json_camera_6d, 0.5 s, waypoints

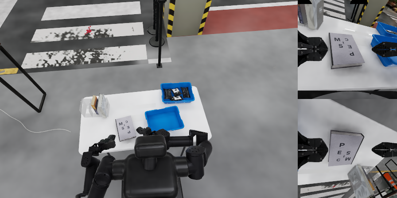R -94 270 1432, -55 -1 83, -22 -96 -16, 0. L -303 322 1403, 26 -22 94, 22 96 16, 0. Camera 1443, -2 -55 -84
{"right": {"position": [-0.094, 0.270, 1.432], "rotation": [-0.804, 0.266, -0.532, -0.216, -0.964, -0.157], "gripper": 0.000}, "left": {"position": [-0.303, 0.322, 1.403], "rotation": [0.942, -0.162, -0.293, 0.216, 0.963, 0.162], "gripper": 0.000}}

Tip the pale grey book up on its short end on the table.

{"right": {"position": [-0.096, 0.276, 1.448], "rotation": [-0.830, 0.267, -0.490, -0.213, -0.963, -0.164], "gripper": 0.000}, "left": {"position": [-0.302, 0.327, 1.420], "rotation": [0.956, -0.160, -0.244, 0.204, 0.964, 0.167], "gripper": 0.000}}
